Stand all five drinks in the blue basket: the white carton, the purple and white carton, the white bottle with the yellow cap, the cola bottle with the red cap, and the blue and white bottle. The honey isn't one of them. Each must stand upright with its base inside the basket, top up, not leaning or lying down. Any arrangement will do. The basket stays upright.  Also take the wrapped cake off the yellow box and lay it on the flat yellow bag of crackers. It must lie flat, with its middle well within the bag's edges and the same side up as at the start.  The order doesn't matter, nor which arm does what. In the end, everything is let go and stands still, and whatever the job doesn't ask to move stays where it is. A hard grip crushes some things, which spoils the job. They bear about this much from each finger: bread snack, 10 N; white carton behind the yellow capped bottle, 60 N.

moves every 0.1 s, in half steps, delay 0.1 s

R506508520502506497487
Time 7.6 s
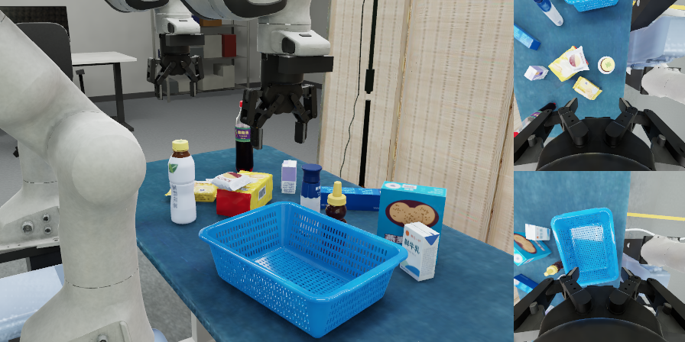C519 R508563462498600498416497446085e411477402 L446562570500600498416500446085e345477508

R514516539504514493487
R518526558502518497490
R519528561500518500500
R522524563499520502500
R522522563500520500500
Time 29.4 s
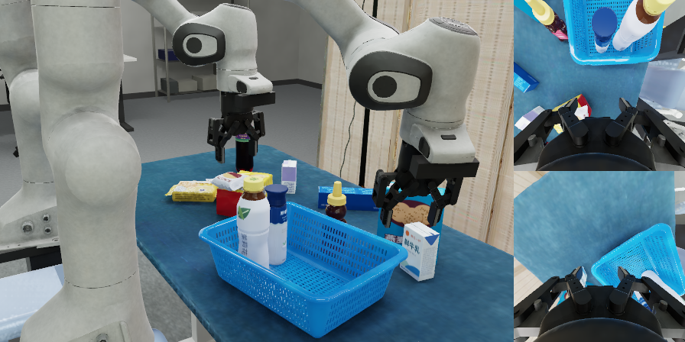C519 R565593447497598521401500487072e464474424 L486590527500600500424500435085e382470520

R528522557506490501500 L487534560500494500500
R529522555506490501500 L489532561500494500500
R529520555506490501500 L490532559500494500500
R529520555506490501500 L490532559500492500500
R529520560506490501500 L488532558500492500500
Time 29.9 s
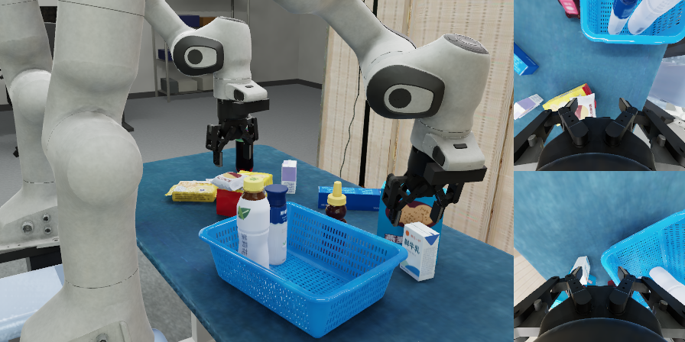C519 R572599463494596526403500477072e474479432 L483598543501600500429500429085e386470524

R529520555506490501500 L487534560500494500500
R529520555506490501500 L488532558500494500500
R527518552506490501500 L490530550
R523516542503492502500 L491526537499496502500
R518510532503494502500 L494522525
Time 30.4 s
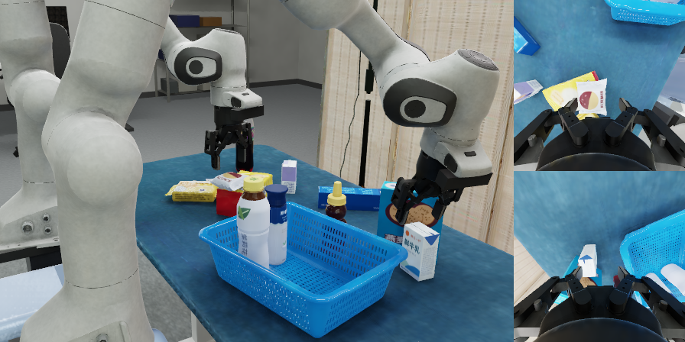C519 R579604476490595529405500468072e483485438 L479604557501600499433500425085e390471529

R515508526504494500500 L497518520
R511508521 L498514515500500500500
R508506517502498501500 L497512512
R508504517 L498512511500498500500
R507502511502498501500 L498512508
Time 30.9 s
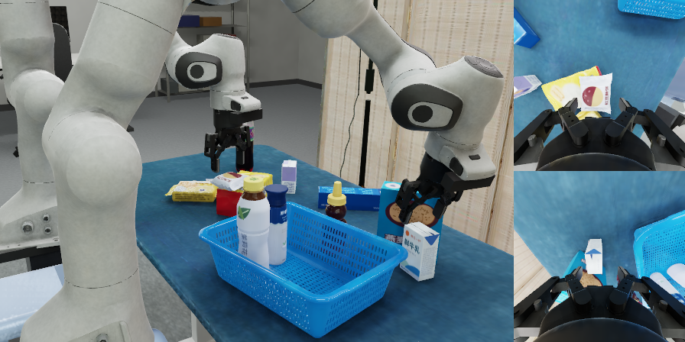C519 R581606482488594531406500465072e487489441 L479607561501600499435500424085e392472531

R505504510 L498510503
R505504510502498501500 L499506502
R509502512 L498506503
R506502509502498501500 L498506503
R502500504 L499506502
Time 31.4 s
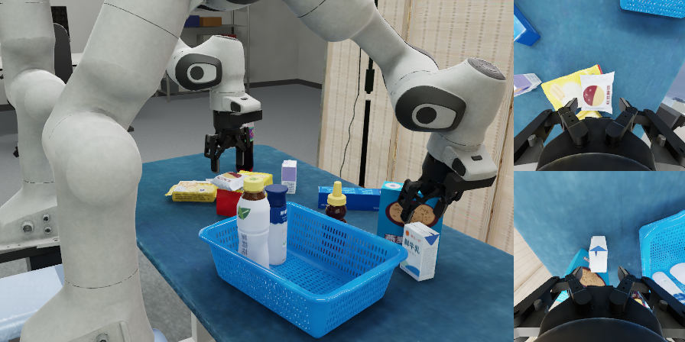C519 R583607485487594531407500463072e489490442 L479608562501600499435500424085e393472532

L500506500
L500506500
L500504500
hold
hold
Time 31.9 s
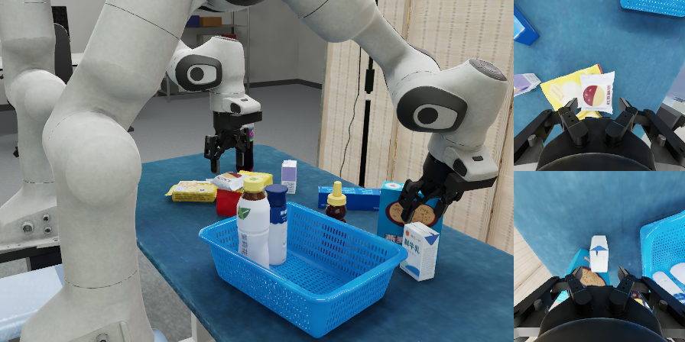C519 R583607485487594531407500463072e490491442 L479608562501600499435500424085e394472533

hold
R502520501 L503518502
R504536500 L507534504500498500500
R504536500 L507532504
R504526500 L503520502
R503518502 L499512502
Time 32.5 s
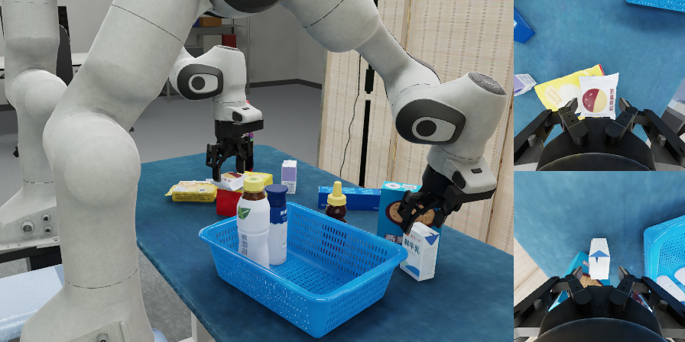C519 R583613485487594531407500463072e492493443 L480614562501600499435500424085e398473536

R502524501 L498518499
R502524501 L500520500
R502514501 L500512500
R503512499 L499504502
R503516499 L500504500
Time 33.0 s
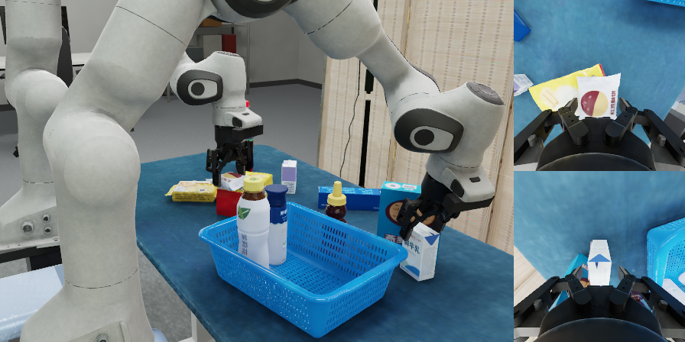C519 R583617485487594532407500463072e493495443 L479617562501600499435500424085e400474537

R502518501 L500508500
R503516502 L500508500
R503508502 L500504500
R503504499
hold
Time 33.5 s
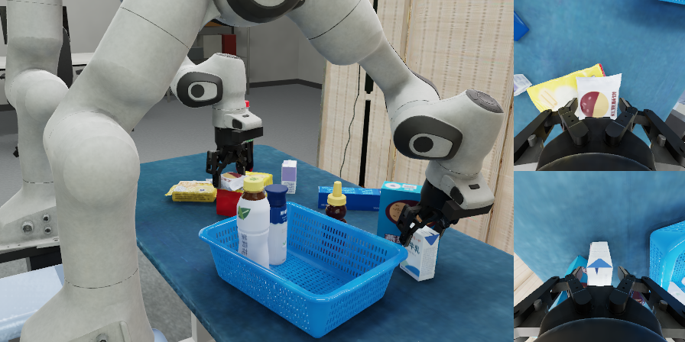C519 R583620485487594531407500463072e495496444 L479618562501600499435500424085e401475538

hold
hold
hold
R500500500500498500460 L500500500502500501488
R500500500500498500460 L500500500502500501488
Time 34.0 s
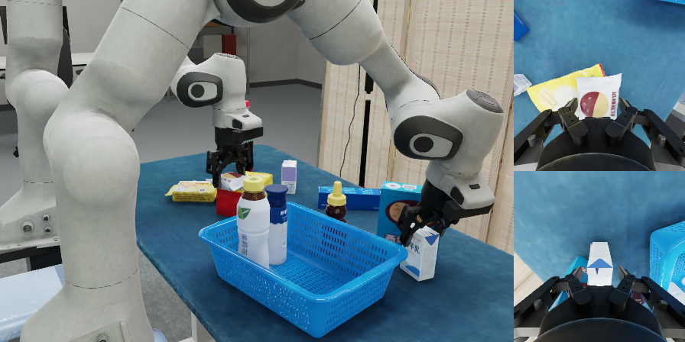C519 R583620485487594532407500462069e495496444 L479618562500600499435500424082e401475538

R500500500500500500460 L500498500500500500491
R500500500500500500460
R500500500500500500460 L497486501
R502498501500500500460 L497470501
R498478499500500500462 L489448510
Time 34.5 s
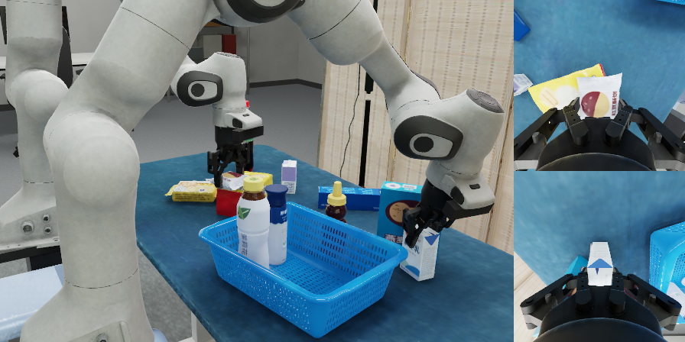C519 R583620485487594532407500462038e494495443 L479616562500600500435500424073e398474536

R498458499500500500462 L481440516
R487434494500498500462 L466454533500504500500
R480428487500496500490 L458470542500506500500
R473432483497494501490 L452498548500506500500
R476434485497494501490 L453512546500506500500
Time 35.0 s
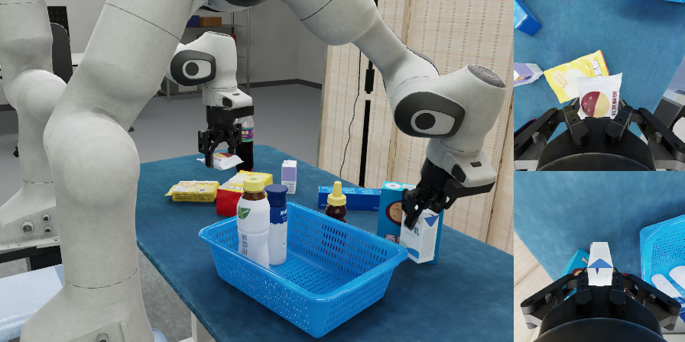C519 R580606483486594531408500460037e488489440 L471606571500600500433500426073e389471532

R476432490 L457526544500506500500
R475432487500496500490 L457530547500506500500
R466438479500492500490 L459532548500506500500
R460444478500490500490 L459530548501506498500
R449462471500490500490 L463534541501506498500
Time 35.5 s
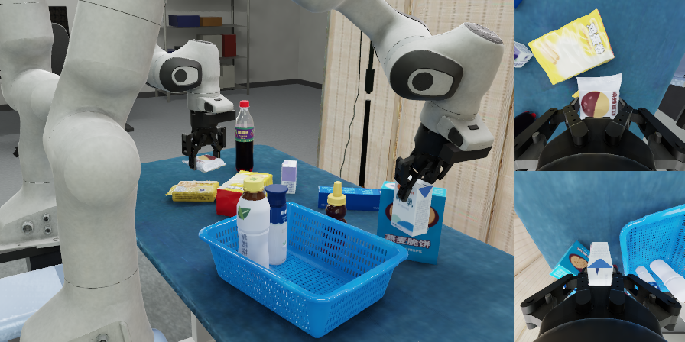C519 R573590479484594530411500454038e478481435 L459613583500600499429500429073e390472536

R443474467500488500490 L465540537
R438492464500486500490 L475540529500504500500
R438498464500486500490 L480534525
R436502466501486498490 L489522514
R438502464499486497490 L494514510500502500500
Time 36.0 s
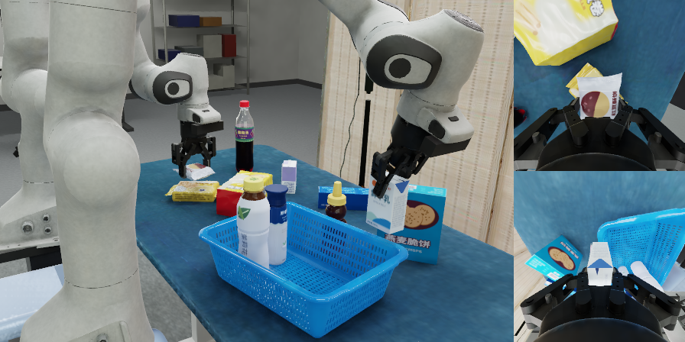C519 R558588471480594528418499443038e467475429 L452622590500600499427500431073e393473542

R443504467499488497490 L497506505
R451504473500490500490 L500502504
R464506478500492500490
R473508483500492500490
R477508488
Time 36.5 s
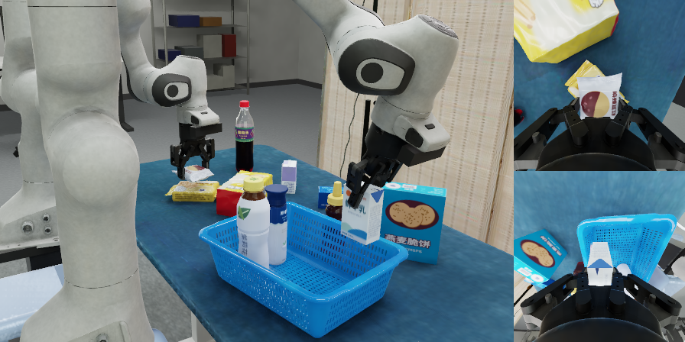C519 R546590464478594526423499436038e459472424 L452623591500600499427500432073e394474543

R483508490501496498490
R486504489
R489502491
R488502493500496500490
R490504494
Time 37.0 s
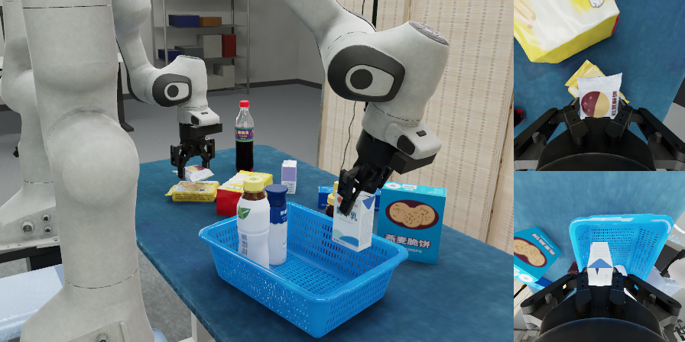C519 R542592462477594525425500434038e457472423 L452623591500600499427500432073e394474543

R488504493
R490502494501498498490
R493500496
hold
hold
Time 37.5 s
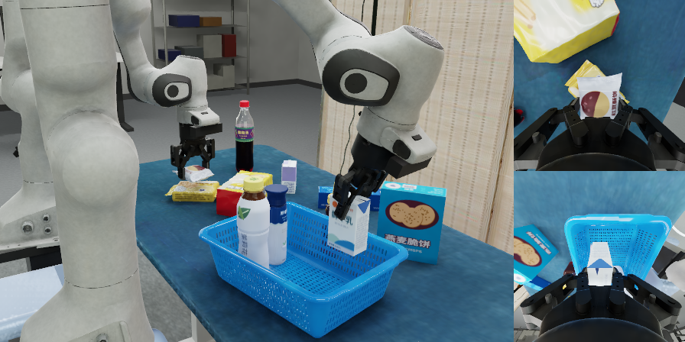C519 R540593461477594525426500433038e456471423 L452623591500600499427500432073e394474543

hold
hold
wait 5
R500520500 L503514499
R500540500 L504530498
R502564501 L503536499
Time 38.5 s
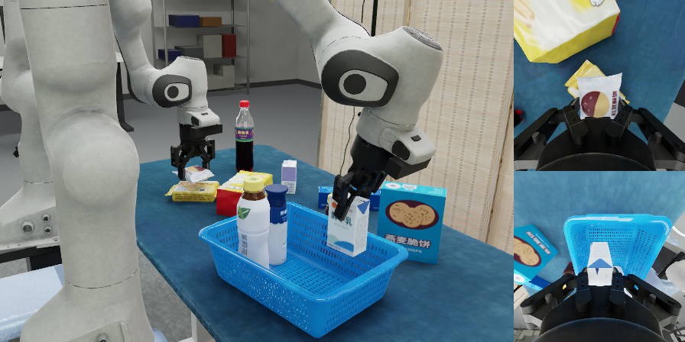C519 R540596461477594525426500433038e457472423 L452625591500600499427500432073e396474544

R505568503 L502528501
R505540503 L501508503
R503532502
R502532504 L500498500
R501544503
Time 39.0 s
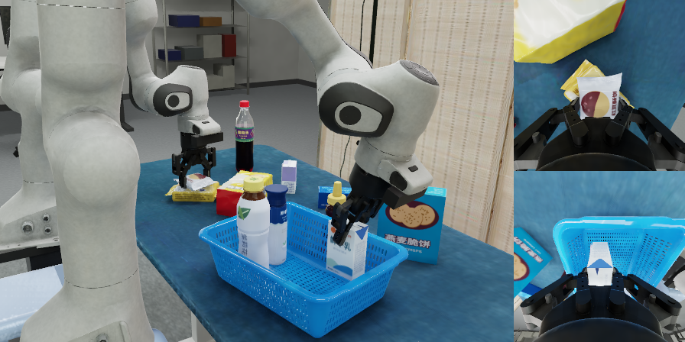C519 R540608461477594525426500433038e464474427 L453629591500600499427500432073e399476548

R502528501
R503516502
R503514502
R502524501
R502522501
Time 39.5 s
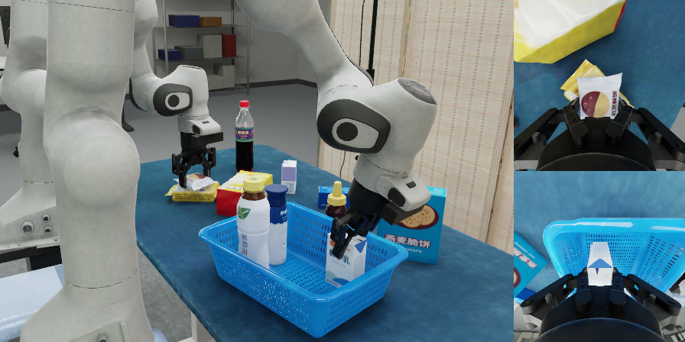C519 R540615461477594525426500433038e468476429 L453629591500600499427500432073e399476548

R501514503
R502512501
R502516501
R502518501
R503512502
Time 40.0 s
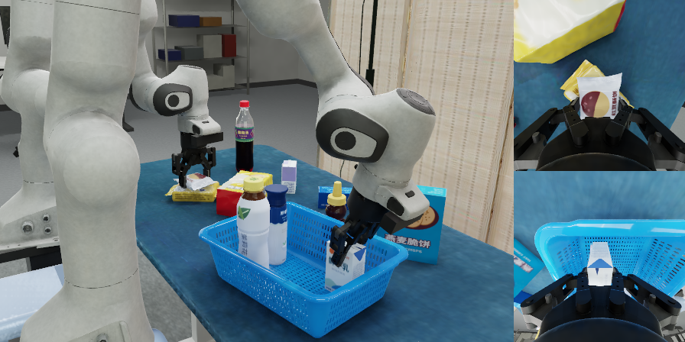C519 R540618461477594525426500433038e470477431 L453629591500600499427500432073e399476548

R503504502
hold
hold
hold
R499502502500500500534 L500500500500500500512
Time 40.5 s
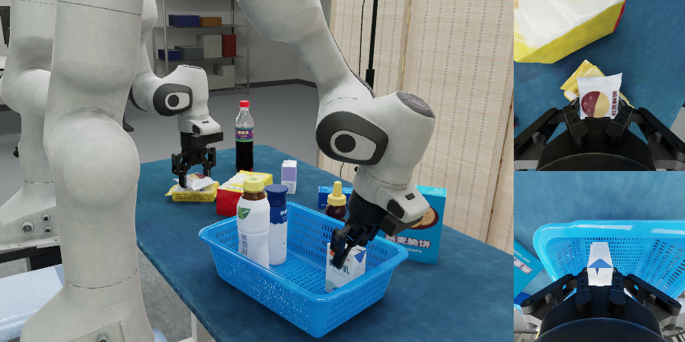C519 R541618461477594525426500433038e471477431 L453629591500600499427500432073e399476547

R500502500500500500534 L500500500500500500512
R500492500500500500534 L500492500500500500509
R501484498500500500528 L500484500
R497458501499500502519 L501458503
R497438501499500502511 L503440507
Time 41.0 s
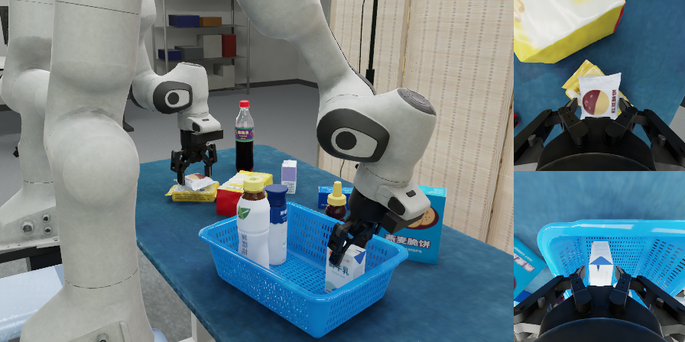C519 R541615461477594525426500433069e469476430 L453625591500600500427500432085e397475545

R495430516500502500500 L514436520
R492440528500506500500 L522446532
R489462549497508501500 L528454543
R489474561497510501500 L525454543500498500500
R491478565497512501500 L523452542
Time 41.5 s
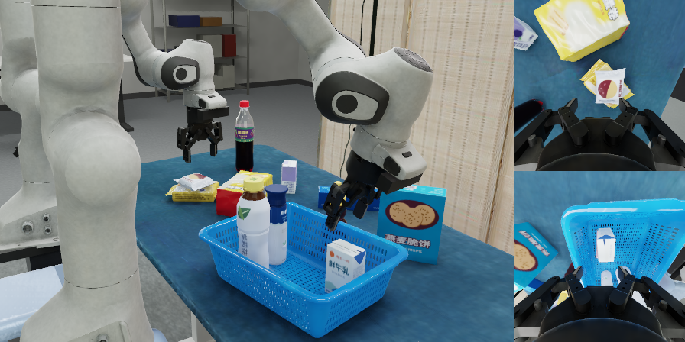C519 R539601471478594526422500437072e460473427 L458610600501600500427500431085e391472540

R491478565500512500500 L523452542
R489478564500512500500 L525452543
R489478564500512500500 L527452544497498501500
R490480562498510499500 L526456542
R492478563500510500500 L525458543
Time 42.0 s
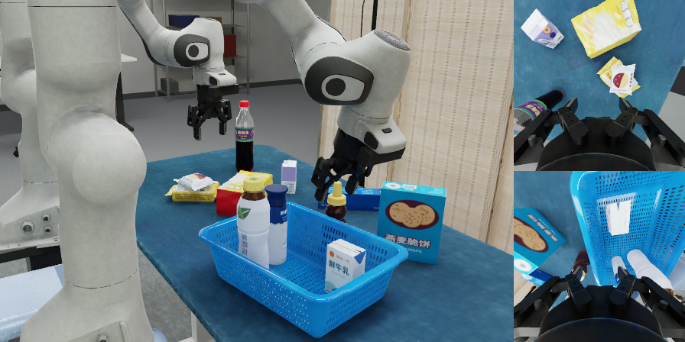C519 R537595488481594529416500445072e458472429 L464596611501600500428500430085e390472541

R491482565500512500500 L526456542
R491482565500512500500 L526454542
R491490565498512499500 L528456543499498502500
R493494566500512500500 L528456543
R493506566500512500500 L527456544
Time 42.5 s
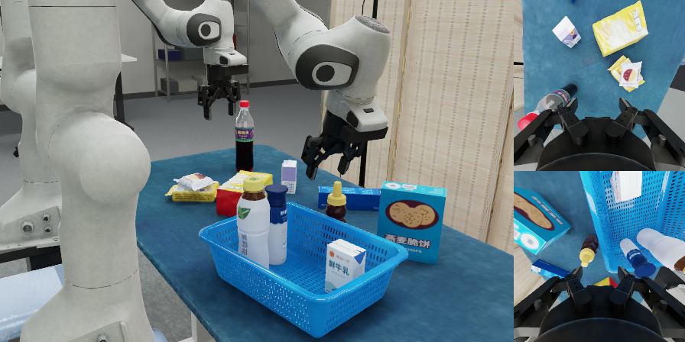C519 R535590506485594531411500455072e457473432 L471584622500600500429500429085e393474544

R493514566500512500500 L527454544
R492518568498512499500 L526458546500498500500
R493516569498512499500 L529462548
R493516566500510500500 L533478553
R494518564500510500500 L536492560
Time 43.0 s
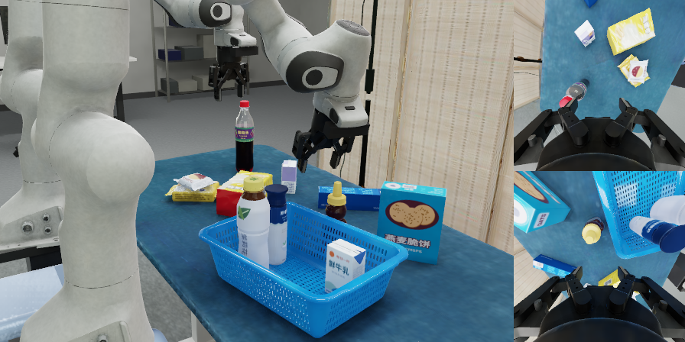C519 R532593523488594532407500464072e461475439 L478573633501600500430501428085e398477550

R493518566500512500500 L536506560497498501500
R493516569498512499500 L532508555
R493516566498512499500 L528504543
R494518564498512499500 L524504533
R493518566500512500500 L514504520
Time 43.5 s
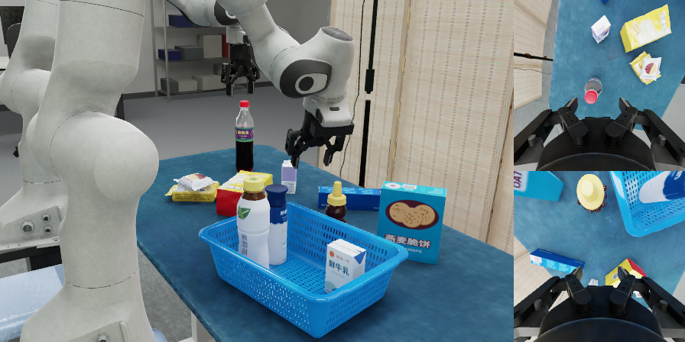C519 R530597541491594533403500475072e465480448 L485574646500600500431500428085e405483559

R494516567500512500500 L509504512
R494516567498510499500 L504502505
R493518566498510499500 L503504502
R492518568498512499500 L502504501
R495516565498512499500 L502504501
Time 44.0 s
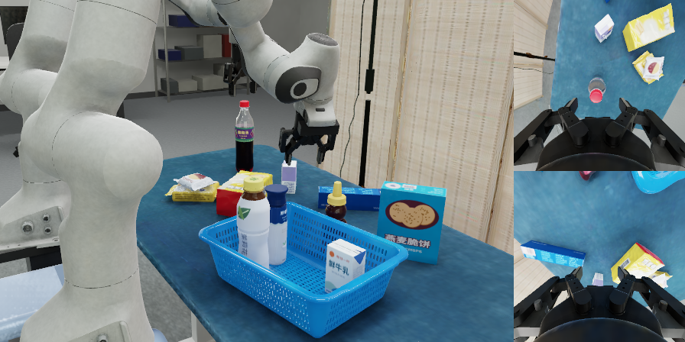C519 R527601559495594534401500485072e468486458 L486574647500600500431500428085e407485561

R495516565498512499500 L502504501
R494516567500512500500 L502504501
R494518567498512499500
R494518567498510499500
R494516567499510497500
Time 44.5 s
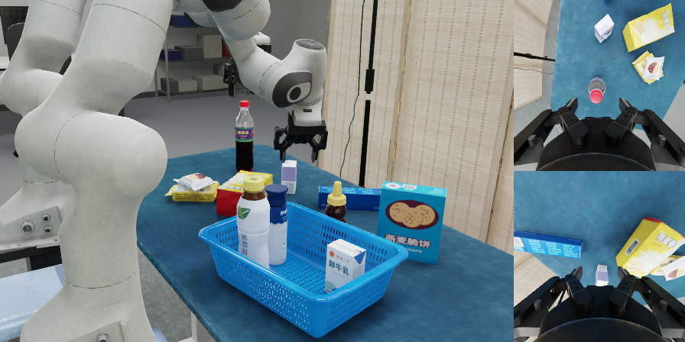C519 R525605576498594534400499496072e469494468 L486574648500600499431500428085e407485561

R493516566498512499500
R495516565498512499500
R494516567498512499500
R496516561498510499500
R494514552498508499500
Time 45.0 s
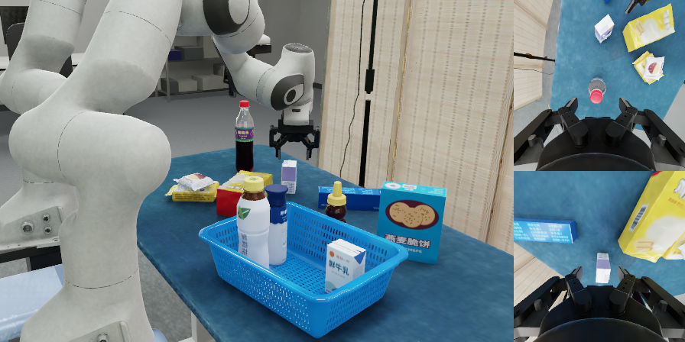C519 R523609593502594534400500506072e469504478 L486574648500600499431500428085e407485561

R497510540500508500500
R500508531498506499500
R499508525
R497506524498504499500
R497504520
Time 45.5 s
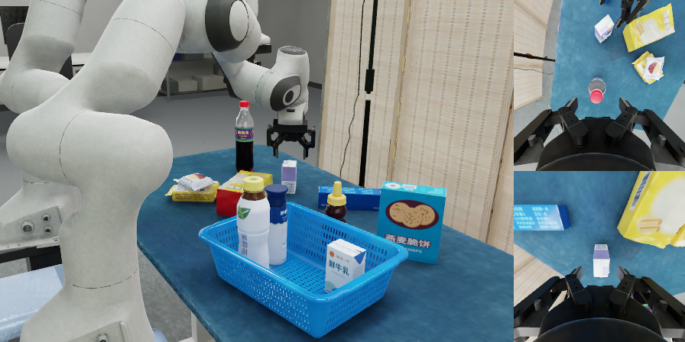C519 R522611602503594534401499511072e468511484 L486574648500600499431500428085e407485561

R499504513
R497504512499502497500
R499506513499504497500
R498506515
R499504513
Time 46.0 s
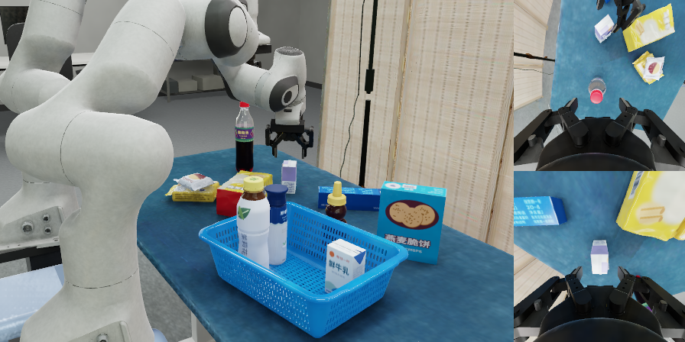C519 R522612606504594534401500513072e468514486 L486574648500600499431500428085e407485561

R500502504
hold
hold
hold
R502520501
R504538505500498500500
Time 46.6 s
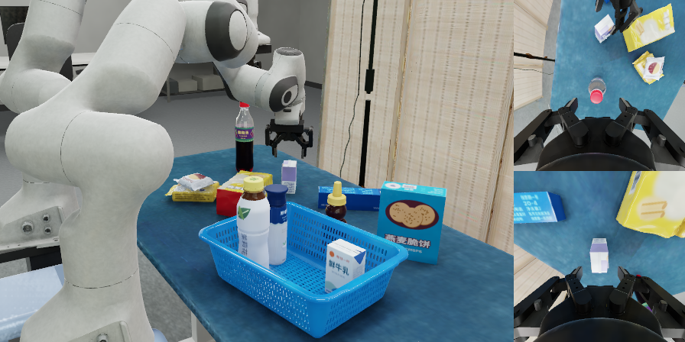C519 R522613606504594533401500513072e468516487 L486574648500600499431500428085e407485561

R506532506
R503522507
R499514502
R497524501
R501524503
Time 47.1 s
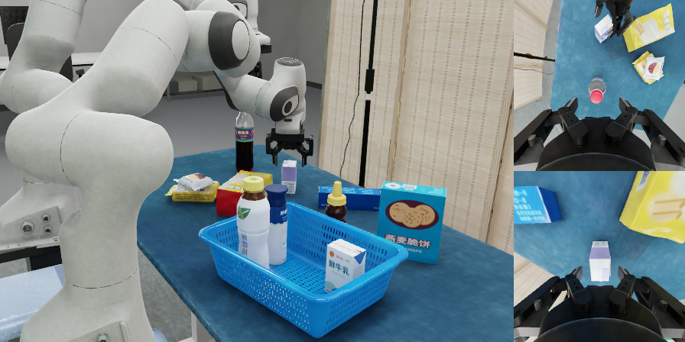C519 R522621606504594533401500513072e469520488 L486574648500600499431500428085e407485561

R501514503
R501508503
R499512502
R499516502
R501516503
